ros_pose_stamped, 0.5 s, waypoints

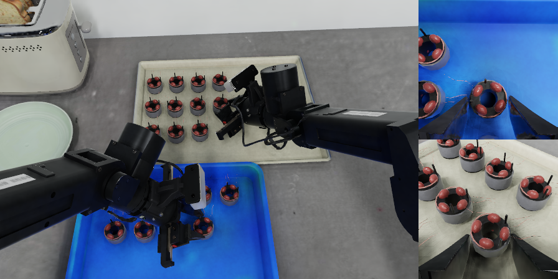R 579 -54 15, 62 55 -56, 66 -75 0, 38. L 312 17 29, -2 -61 -80, -100 2 2, 37. Camera 74 14 604, 58 -4 -81, -7 -100 0
right_pose: {position: {x: 0.5793, y: -0.0542, z: 0.0153}, orientation: {x: -0.826, y: -0.310, z: -0.441, w: 0.167}}
right_gripper: {position: 0.0376}
left_pose: {position: {x: 0.3119, y: 0.0174, z: 0.0289}, orientation: {x: 0.666, y: -0.674, z: 0.219, w: 0.233}}
left_gripper: {position: 0.0369}

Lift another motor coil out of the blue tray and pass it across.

right_pose: {position: {x: 0.5792, y: -0.0544, z: 0.0136}, orientation: {x: -0.826, y: -0.309, z: -0.441, w: 0.168}}
right_gripper: {position: 0.0501}
left_pose: {position: {x: 0.3118, y: 0.0173, z: 0.0257}, orientation: {x: 0.666, y: -0.673, z: 0.221, w: 0.234}}
left_gripper: {position: 0.0196}
